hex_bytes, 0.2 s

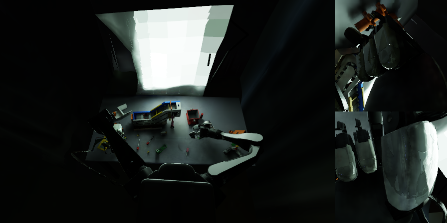R 225 1153 586, -62 61 48, -78 -52 -35, 11, tips 30 90 72, 33 53 75, 27 73 8, 43 70 -3, 56 69 -17. L -320 1161 523, 29 94 18, -43 -3 90, 21, tips 27 -92 79, 28 -45 80, 22 -72 16, 38 -71 6, 54 -70 -5. Camera 1221, 1 84 54, 100 -2 0

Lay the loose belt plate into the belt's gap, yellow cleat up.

80276679F8438B8759CBD7FF80E80480080080080080080080080080080080080081E7C08218077FF7D8B6C800800800800800800800800800800800800800800800
